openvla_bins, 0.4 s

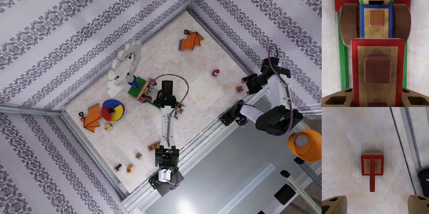R 530 -124 882, 0 13 99, 32 94 -12, 55. L -10 -54 882, -25 -12 96, 51 -86 2, 31. Camera 950, -1 -11 -99

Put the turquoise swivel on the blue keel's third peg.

128 128 128 128 128 128 148 128 129 130 112 132 127 0
